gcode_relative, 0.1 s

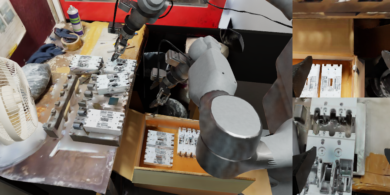R 688 -213 371, 51 3 -86, 7 -100 0, 87. L 504 -45 304, 52 5 -85, 10 -100 0, 87. Camera 457 451 990, 8 -58 -81, -99 -13 0

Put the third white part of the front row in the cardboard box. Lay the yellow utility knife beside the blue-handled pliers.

T1 G91 G1 X2.5 Y-12.5 Z0.5 A0.3 B-0.5 C0.6 S87.5
T2 G91 G1 X6.1 Y-3.3 Z7.8 A0.0 B0.0 C0.0 S87.8
